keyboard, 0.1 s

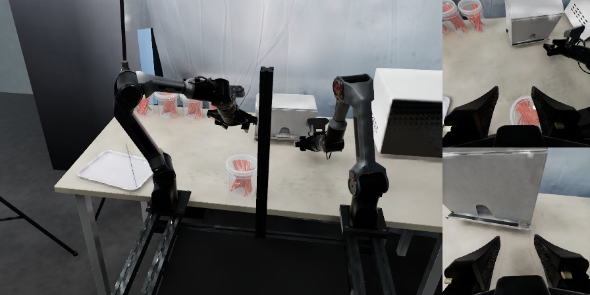R 346 791 1350, -12 48 87, 99 0 13, 65. L 51 624 1167, 23 80 56, 93 -2 -36, 65. Camera 836, 0 52 86, 100 0 0

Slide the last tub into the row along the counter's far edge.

R> x1 L> d1 f3 s13 k1 e2 x1
